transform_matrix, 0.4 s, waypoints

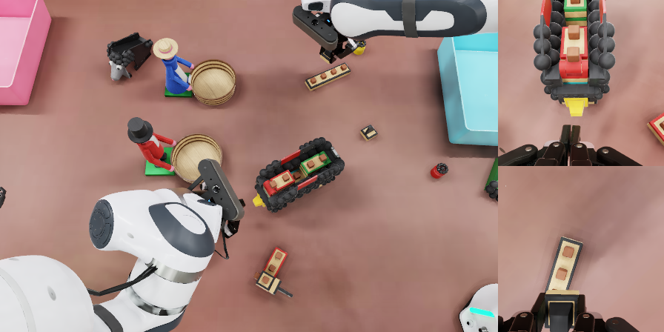R 619 -167 99, -1 0 -100, 71 70 0, 31. L 213 48 100, 31 -50 -81, -87 -49 -3, 1. Camera -4 -1 896, 36 3 -93, 3 -100 -2
right matrix: -0.704 0.710 -0.007 0.619 0.710 0.704 0.002 -0.167 0.006 -0.004 -1.000 0.099; gripper: 0.031
left matrix: 0.383 -0.869 0.315 0.213 -0.710 -0.495 -0.501 0.048 0.591 -0.032 -0.806 0.100; gripper: 0.001

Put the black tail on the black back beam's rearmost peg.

right matrix: -0.529 0.849 0.000 0.634 0.849 0.529 0.002 -0.221 0.001 0.001 -1.000 0.093; gripper: 0.000
left matrix: 0.384 -0.867 0.316 0.214 -0.709 -0.497 -0.500 0.047 0.591 -0.032 -0.806 0.099; gripper: 0.000
